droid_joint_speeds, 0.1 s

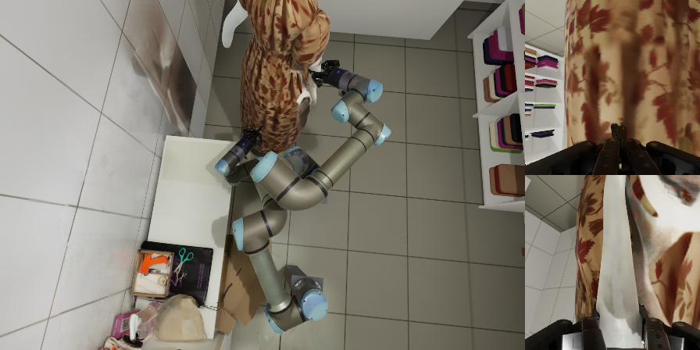R joints -40 -118 123 -97 -29 -94, 93 -732 392, 67 -57 -47, 60 79 -10, 37. L joints 27 -23 64 -197 -148 21, 309 -534 127, -52 -82 -22, 84 -54 0, 1. Camera 250 -13 1454, 2 -20 -98, -100 -10 0

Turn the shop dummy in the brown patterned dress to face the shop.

[0.00, 0.00, 0.00, 0.00, 0.00, 0.00, 1.00, -0.09, 0.04, -0.02, -0.04, 0.09, -0.04, 1.00]
